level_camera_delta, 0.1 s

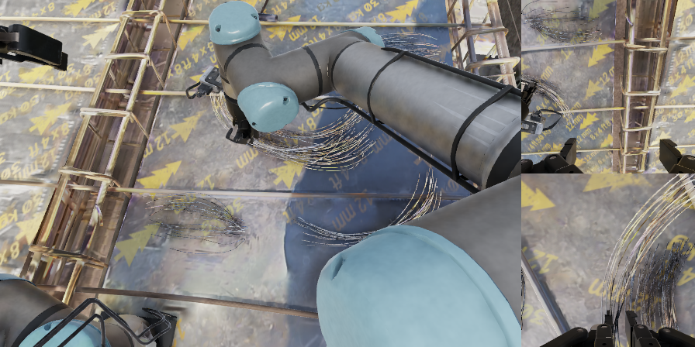R -59 676 403, 1 100 -3, 51 3 86, 17. L -326 344 335, 4 89 46, -99 -3 14, 87. Camera 767, -5 91 42, 100 6 0

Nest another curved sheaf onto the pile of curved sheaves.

R592505487495449501483
